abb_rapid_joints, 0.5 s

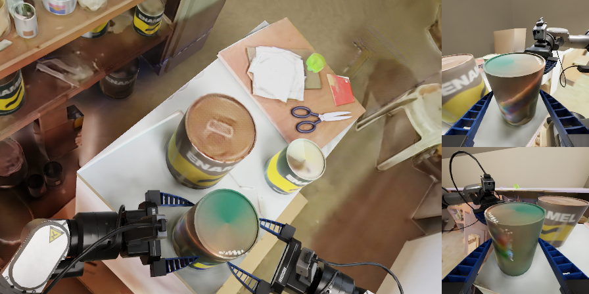R joints 13 -32 2 -123 77 -60 13, 274 -55 123, 31 93 -17, 95 -32 0, 102. L joints 13 35 -1 -123 -75 -59 -12, 275 64 123, 29 -94 -18, -96 -29 -1, 102. Camera 89 239 938, 42 -23 -88, 15 -94 31
T_ROB_R: MoveAbsJ [12.8,-32.2,1.5,-123.1,76.6,-59.9,13.2], vmax, fine, tool0;
T_ROB_R: g_MoveTo 102.2;
T_ROB_L: MoveAbsJ [12.8,35.0,-1.5,-122.9,-74.8,-58.6,-12.3], vmax, fine, tool0;
T_ROB_L: g_MoveTo 102.2;

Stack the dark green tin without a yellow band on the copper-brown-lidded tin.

T_ROB_R: MoveAbsJ [12.6,-32.2,1.6,-123.1,76.8,-59.9,13.4], vmax, fine, tool0;
T_ROB_R: g_MoveTo 93.7;
T_ROB_L: MoveAbsJ [12.9,34.8,-1.6,-123.3,-75.2,-58.1,-12.9], vmax, fine, tool0;
T_ROB_L: g_MoveTo 92.1;
